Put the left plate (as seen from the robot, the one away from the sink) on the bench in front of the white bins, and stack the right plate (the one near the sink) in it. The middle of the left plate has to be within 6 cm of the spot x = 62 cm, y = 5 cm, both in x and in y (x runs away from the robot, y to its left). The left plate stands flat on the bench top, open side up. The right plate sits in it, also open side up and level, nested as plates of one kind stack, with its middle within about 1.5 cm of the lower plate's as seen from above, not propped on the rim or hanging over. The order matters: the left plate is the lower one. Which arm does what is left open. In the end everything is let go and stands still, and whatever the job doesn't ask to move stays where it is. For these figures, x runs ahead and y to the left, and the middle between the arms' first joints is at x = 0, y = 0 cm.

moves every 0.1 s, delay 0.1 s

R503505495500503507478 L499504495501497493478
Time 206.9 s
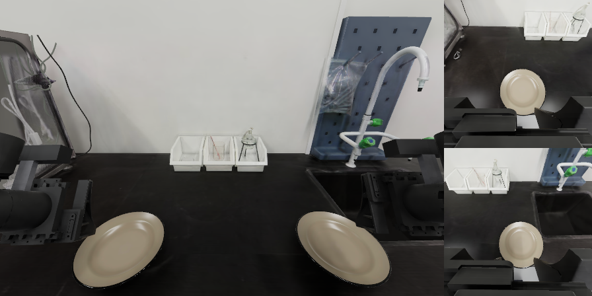C526 R582576318500566575600499500074 L428580314499569572600498504073

R507509490501507514478 L498508491501494486478
R509515484501509520491 L498515485500491481490
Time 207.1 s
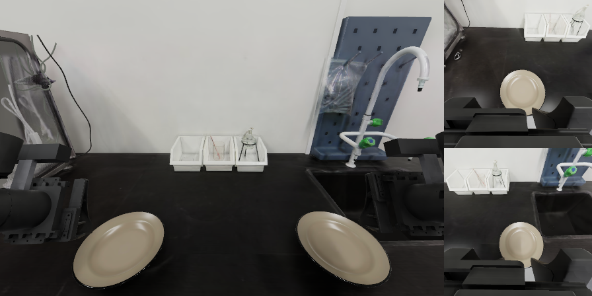C526 R583575319500564577600503498044 L427578314499566575600495506043

R507523480498510524508 L500525480498490477508
R503528480497509526500 L503529480497491474500
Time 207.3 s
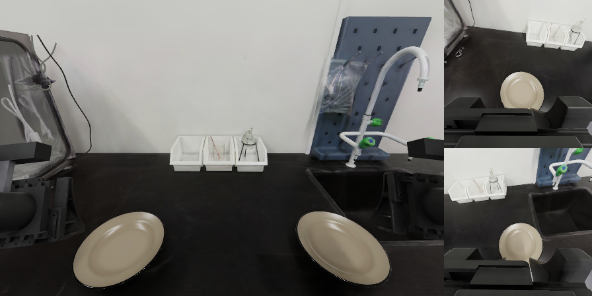C526 R586576316499562578599513491052 L425579312501565576598486511053

R502528481497508527500 L504528481497491473500
R501527480498508527500 L506526481497491473500
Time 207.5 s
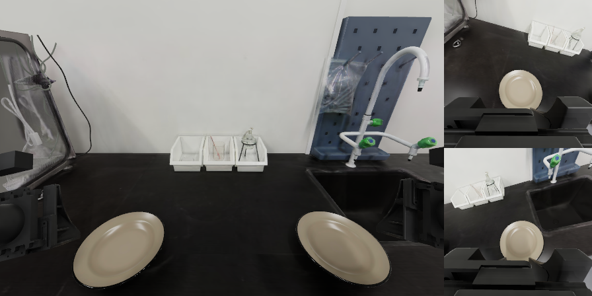C526 R588580313496562578596525485052 L424581310503564577595474517052

R500525481499508527500 L507526481497492473500
R499524481499508528500 L507527482498492472500
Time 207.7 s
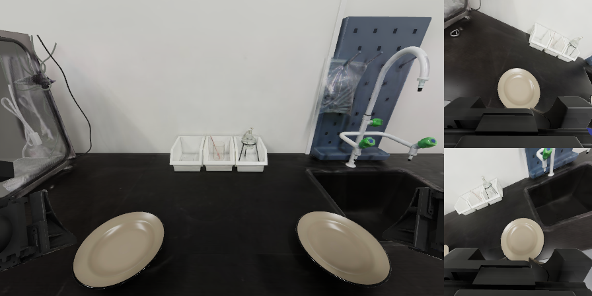C526 R590582311493560580591536480052 L424584307507562578591463522052

R499524480498508528500 L507527483498492472500
R499525481498507528500 L508528483497492471500
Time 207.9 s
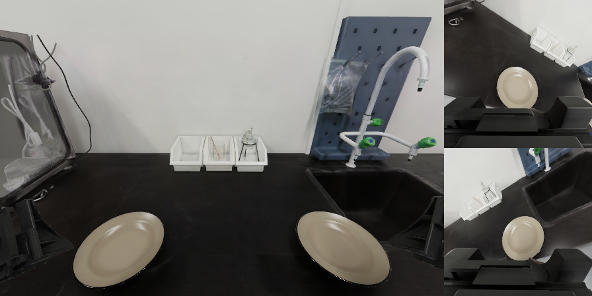C526 R592584308491559580585547475052 L423586305509560580584453526052

R498525482499507528500 L508528484497492471500
R497526484499507528500 L508528486498492471500
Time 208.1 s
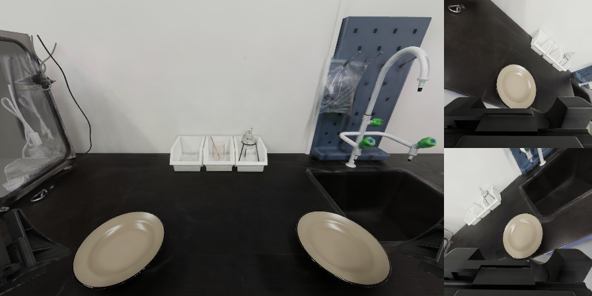C526 R594587306488557582577557472052 L423589304512557581577443529052

R496527485499508529500 L509528487498492471500
R495528487499508529500 L510529488497491471500
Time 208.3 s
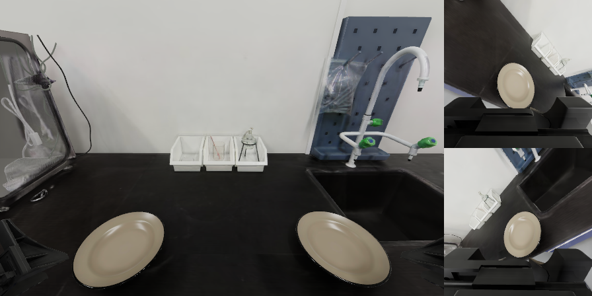C526 R595590304486554583568566469052 L422592303514554583568434532052

R495529487499508529500 L510529488497491471500
R494529489499508530500 L510530490497491470500
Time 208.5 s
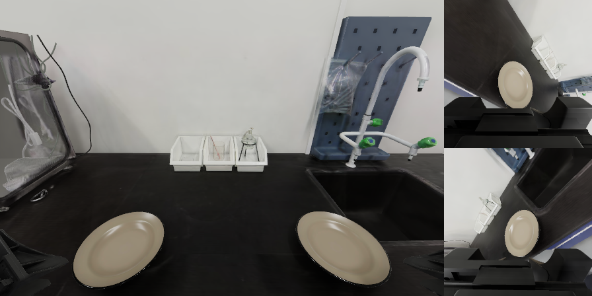C526 R596594303484551585558574466052 L423595302516551584558426534052

R493530491499509530500 L509530491497491470500
R491530493498508529500 L510529492496492471500
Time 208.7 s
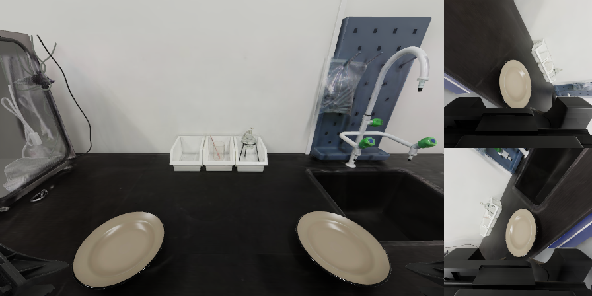C526 R597596303483546587548581466052 L422597302517547586548419534052

R490530494496507528500 L510527492496493473500
R491527495495506526500 L509525493495494475500
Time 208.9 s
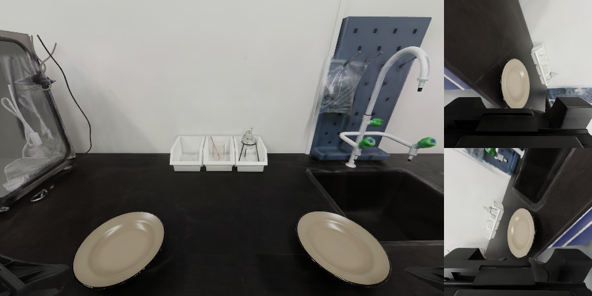C526 R596599303481543588538586466052 L423599302519543588538414534052

R492522494495505520500 L508523493494495480500
R493520494495504518500 L508523493493496482500
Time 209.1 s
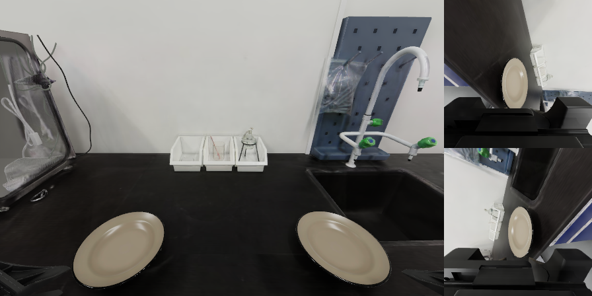C526 R596601303480542588530589465052 L423601302520542589530411535052

R494520495496504516500 L506522494494496484500
R494522495496505516500 L506523494495496484500
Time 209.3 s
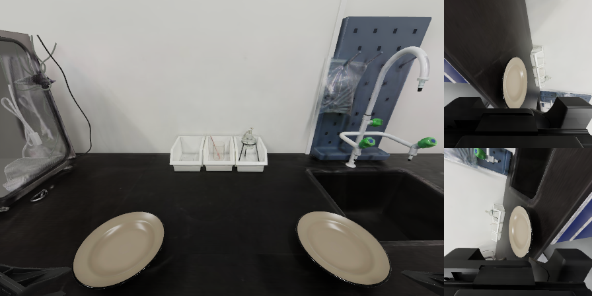C526 R596602303480540589526590465052 L424601303520540589526410535052

R493524494495505517500 L506524493494496484500
R493524494495505517500 L506525492494496484500
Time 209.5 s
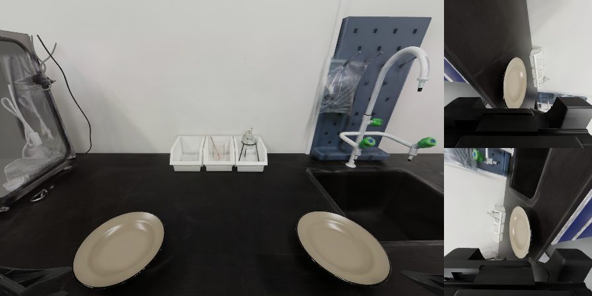C526 R595603303480539590521591465052 L424602303520539590521409535052

R494521494494504515500 L505523493494497486500
R494518494494502512500 L505520492493498488500
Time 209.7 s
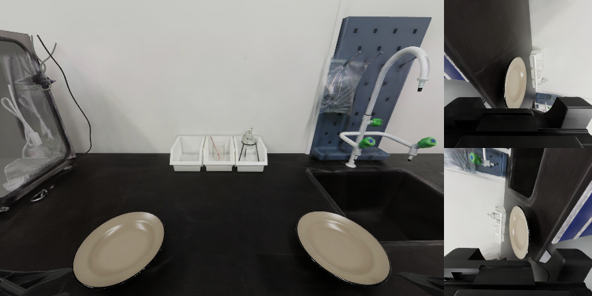C526 R595605304480538590516592464052 L424604303520538590516408535052

R495515494495502509500 L505518492494499491500
R496514494496501507500 L505516492495499493500
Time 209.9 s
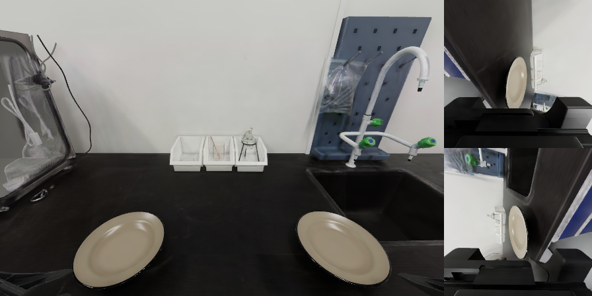C526 R595605304479539590514592463052 L424604303521538590514408536052

R495514493496501507500 L505517492494499493500
R495515493496501506500 L505517492494499493500
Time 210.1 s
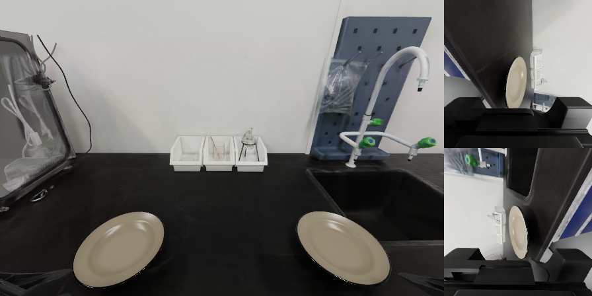C526 R595605303479539590512592463052 L424605303521538590513408537052

R496512495497500505500 L504513494496500495500
R498506497498500503500 L503509496497500497500
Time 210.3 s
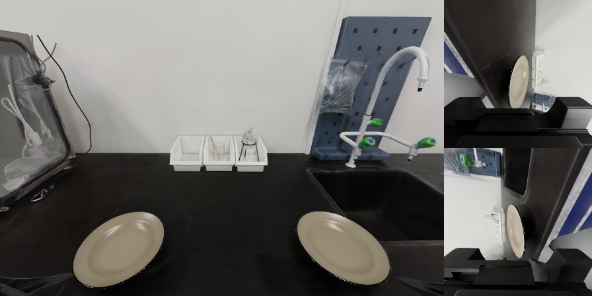C526 R594608302478540589509592461052 L425607302522540589510408539052

R500502499 L502504498
hold
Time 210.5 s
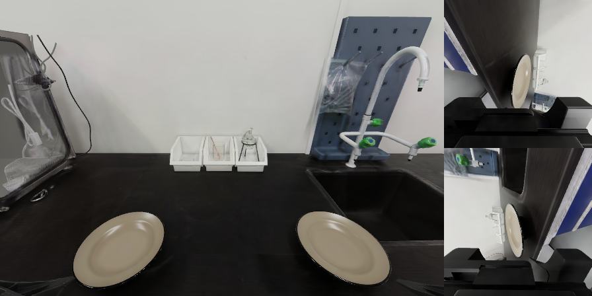C526 R594608302478540589508592461052 L425608301522541589509409540052

hold
R498509509 L500510507
R496516518 L499518515
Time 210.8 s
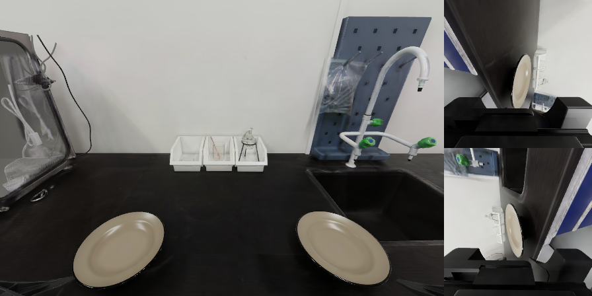C526 R595608303478539589509592462052 L425608302522540589509408539052

R494521522 L501523519
R493521521496501502500 L504521518
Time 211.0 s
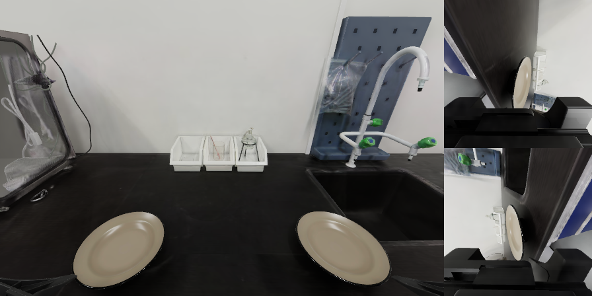C526 R594611307477538589510592463052 L424612305523540589509408539052

R496515516497503502500 L504515514
R498512515497503501500 L502511514
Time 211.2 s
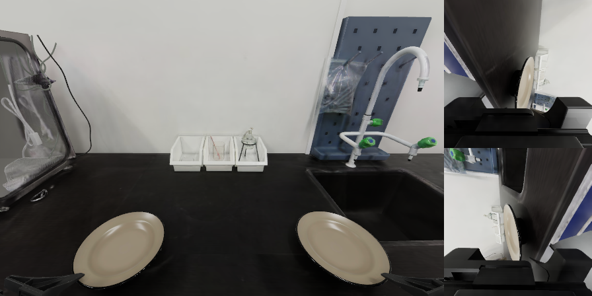C526 R593614309476539589509592462052 L425615307523540588508409540052

R498510513498502500500 L502509513
R498509513 L502508513
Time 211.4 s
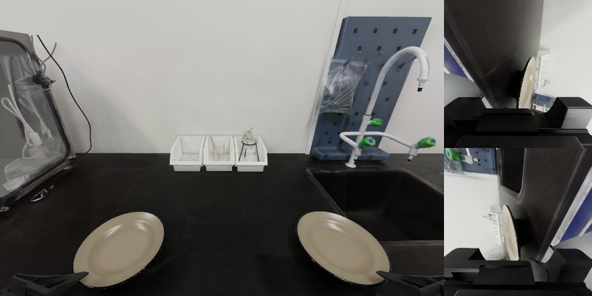C526 R592616311477540589508592461052 L425616309523541588508409540052

R499505512 L502505512
R499504512 L501503512
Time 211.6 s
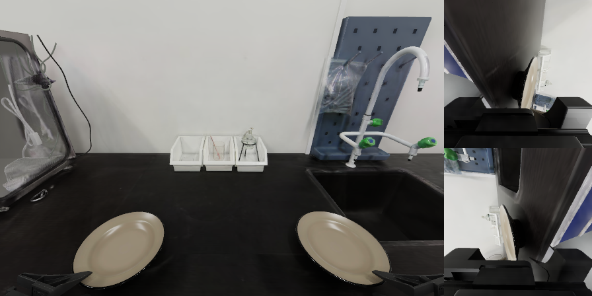C526 R592617312477540588507591460052 L426618310523542588507409541052

R499502512 L500502512
R500502513 L500501513
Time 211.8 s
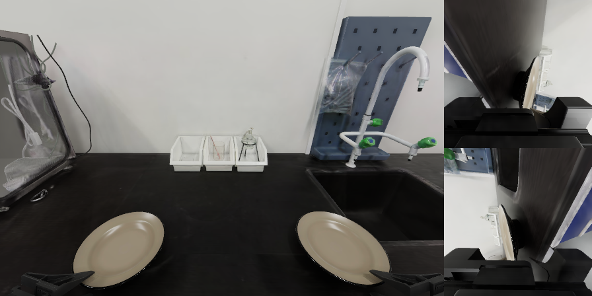C526 R591618313477541588507591460052 L426619310523542588507409542052

R500502514 L500500514
R501500512 L499498513502499502500
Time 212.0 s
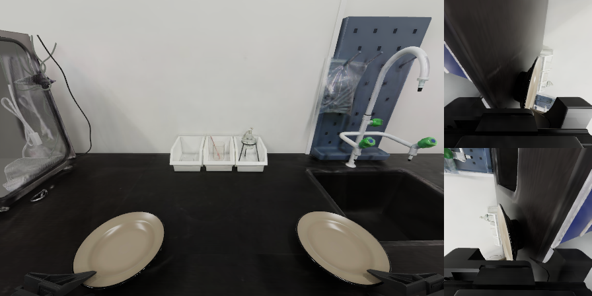C526 R591620314477541588507591459052 L427620311523542587507410542052

R502497510 L498496512502499502500
R503495510502501497500 L498494511503499503500
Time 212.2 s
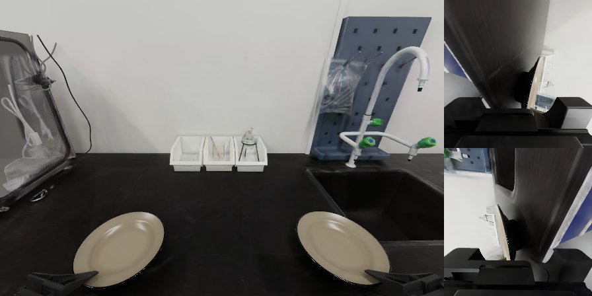C526 R591620314477542588506591459052 L427621311523543587506410543052

R503494510502501497500 L498492510503499503500
R502495509 L498493510503500503500
